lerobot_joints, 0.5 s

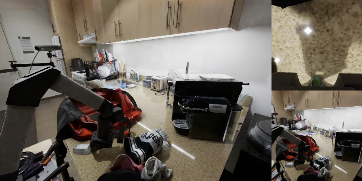R joints -1 116 72 -53 -6 42, 294 44 17, -12 12 -99, -69 -73 0, 22. Camera 161 -434 471, 63 70 -33, 74 -67 -3
{"j1.pos": -1.0, "j2.pos": 116.2, "j3.pos": 72.5, "j4.pos": -53.4, "j5.pos": -6.5, "j6.pos": 42.1, "grip.pos": 30}

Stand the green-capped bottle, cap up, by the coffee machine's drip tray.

{"j1.pos": 3.3, "j2.pos": 100.8, "j3.pos": 71.9, "j4.pos": -55.0, "j5.pos": 6.0, "j6.pos": 43.8, "grip.pos": 16}
